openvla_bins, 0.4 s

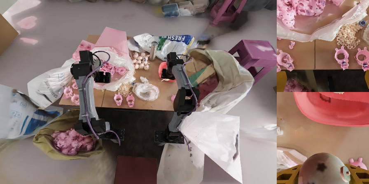R 220 -113 941, 2 20 98, 99 14 -5, 43. L -237 -86 751, 0 2 100, 100 5 0, 93. Camera 1336, 2 -49 -87

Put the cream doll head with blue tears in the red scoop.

151 100 156 126 127 122 91 128 128 128 128 128 128 255
